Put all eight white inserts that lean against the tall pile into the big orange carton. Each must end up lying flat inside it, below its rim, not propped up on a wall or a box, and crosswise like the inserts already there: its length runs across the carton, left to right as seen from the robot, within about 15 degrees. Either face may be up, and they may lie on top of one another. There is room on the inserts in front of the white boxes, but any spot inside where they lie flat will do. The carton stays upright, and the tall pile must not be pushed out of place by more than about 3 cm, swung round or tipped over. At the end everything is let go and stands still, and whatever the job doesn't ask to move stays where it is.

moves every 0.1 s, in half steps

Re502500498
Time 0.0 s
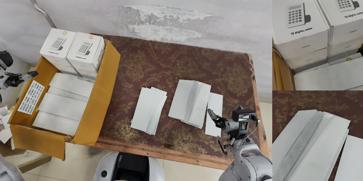C569 R594657292492528596600501508121e565681176 L397617329551527581584502446120e375655221

R502502498e510496494
R504506498496498502500e521494489
R506514496494496502500e531488485
R510516496492496502500e539484480
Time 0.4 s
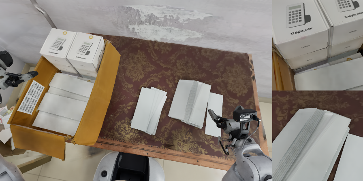C569 R595658292490530595599502510121e569680173 L397617329551527581584502446120e375655221

R512520495490496504500e547478474
R514522493488496503500e555472470
R518526491486496503500e561464469
R520526491484496503500e567456469
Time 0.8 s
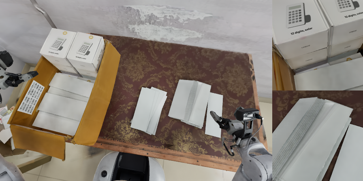C569 R597661291486536592599506512121e579675169 L397617329551527581584502446120e375655221

R522528491482498503500e571446469
R525528489480498505500e575436471
R527528487476498505500e577428475
R531526489474502505500e577418483
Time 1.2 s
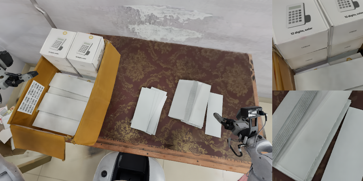C569 R603666289483549585598513512121e596660163 L397617329551527581584502446120e375655221

R532524491474502503500e575408489
R532524493472504503500e570400497
R534524496472506503500e566392507
R532520497472506501500e557388519
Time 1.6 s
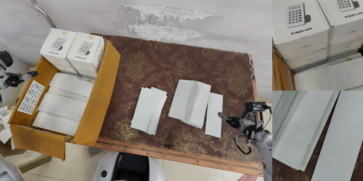C569 R609669288484563576598519506121e609640164 L397617329551527581584502446120e375655221

R532518499468510499500e551384530
R528514507468512499500e542382544
R523510513470512497500e532382555
R521510517472512495500e519384565
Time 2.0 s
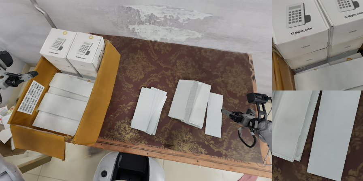C569 R614671290490578562598519493121e617616173 L397617329551527581584502446120e375655221

R513508523472512493500e507392576
R507508526472514491500e494396586
R499508532474514489500e484404595
R488510536477514487500e472414601
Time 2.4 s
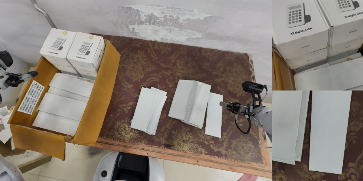C569 R614672296500588548597512479121e615596190 L397617329551527581584502446120e375655221

R480512537477512487500e461426604
R470514539479510485500e451438606
R462516540481512485500e441448604
R450520538483510485500e433460601
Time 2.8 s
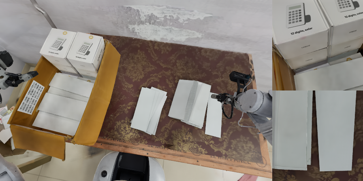C569 R608673303510593536595501470121e607584209 L397617329551527581584502446120e375655221

R444524538485508485500e430470597
R438526533485506485500e426482591
R433528531487504485500e422490583
R429530527489504487500e423496575
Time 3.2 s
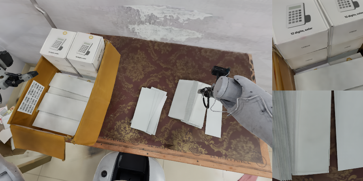C569 R594678311522594525593488464121e590580228 L397617329551527581584502446120e375655221

R427532521491502488500e423502567
R429532517490502490500e427506557
R431530511490502492500e432510549
R438528509492500492500e438512539
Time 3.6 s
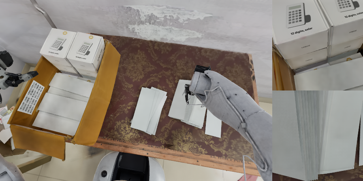C569 R579684314528594518591480463121e576580239 L397617329551527581584502446120e375655221

R444526506494500492500e445512532
R450524502496500494500e453510526
R460518500e463508518
R474514499498500496500e473508513
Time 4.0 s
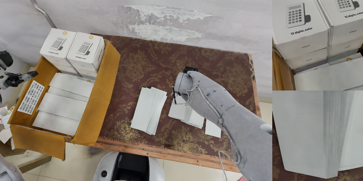C569 R570688315531594516590476463121e568582244 L397617329551527581584502446120e375655221

R486508499e484506509
R494504500e494504504
hold
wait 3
R502532498498500496500
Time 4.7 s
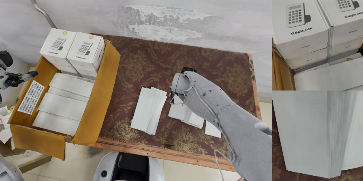C569 R569689315533593516589475463121e566583245 L397617329551527581584502446120e375655221

R504558496496498494500
R502568490494498494500
R504544494
R504534496498498496500e477516511
